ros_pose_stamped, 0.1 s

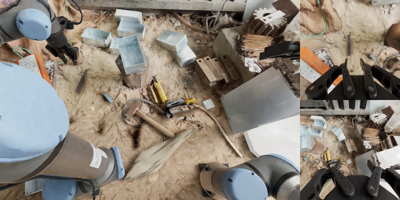R 372 -365 429, 49 1 -87, 0 -100 -1, 87. L 522 409 203, -11 6 -99, -11 -99 -4, 44. Camera 85 9 754, 40 0 -92, 1 -100 0
right_pose: {position: {x: 0.3715, y: -0.3646, z: 0.4292}, orientation: {x: -0.967, y: -0.001, z: -0.255, w: 0.003}}
right_gripper: {position: 0.0875}
left_pose: {position: {x: 0.5225, y: 0.4089, z: 0.2034}, orientation: {x: -0.997, y: 0.056, z: 0.056, w: 0.026}}
left_gripper: {position: 0.0439}

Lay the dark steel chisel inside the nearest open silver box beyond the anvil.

left_pose: {position: {x: 0.5283, y: 0.4115, z: 0.1875}, orientation: {x: -0.995, y: 0.061, z: 0.078, w: 0.029}}
left_gripper: {position: 0.0444}
